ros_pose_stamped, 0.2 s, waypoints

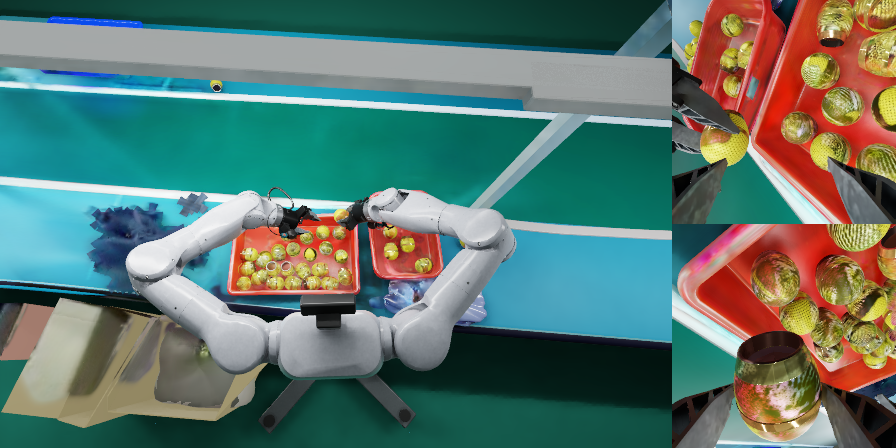R 427 -48 163, 18 63 -76, -82 52 23, 54. L 391 60 188, 4 -71 -71, -34 66 -67, 68. Camera -14 -18 1310, 34 0 -94, -3 -100 -1
right_pose: {position: {x: 0.4273, y: -0.0477, z: 0.1626}, orientation: {x: -0.421, y: 0.838, z: 0.256, w: 0.234}}
right_gripper: {position: 0.0544}
left_pose: {position: {x: 0.3910, y: 0.0603, z: 0.1885}, orientation: {x: 0.167, y: -0.909, z: 0.379, w: 0.048}}
left_gripper: {position: 0.0681}

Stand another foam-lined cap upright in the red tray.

right_pose: {position: {x: 0.4016, y: -0.0011, z: 0.1609}, orientation: {x: -0.546, y: 0.749, z: 0.256, w: 0.275}}
right_gripper: {position: 0.0249}
left_pose: {position: {x: 0.3895, y: 0.0632, z: 0.2005}, orientation: {x: 0.054, y: -0.920, z: 0.389, w: 0.002}}
left_gripper: {position: 0.0673}
